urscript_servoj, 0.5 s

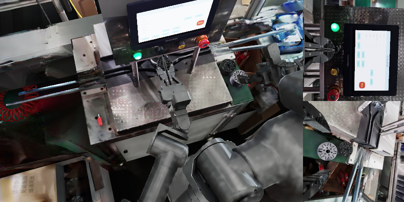R joints 13 -62 18 -138 -84 33 -53, 350 -220 459, 60 9 -79, 13 -99 -1, 105. L joints 24 52 -17 -141 26 -6 38, 425 181 708, 98 -15 14, -15 -99 0, 0. Camera 28 394 1423, 35 -15 -93, -40 -92 0
servoj([0.2256, -1.0904, 0.3216, -2.4081, -1.4710, 0.5836, -0.9176]) # right
rq_move(0) # right
servoj([0.4189, 0.9040, -0.3051, -2.4672, 0.4478, -0.0988, 0.6682]) # left
rq_move(255) # left

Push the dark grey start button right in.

servoj([0.3713, 0.8906, -0.3062, -2.4604, 0.4698, -0.0657, 0.6594]) # left
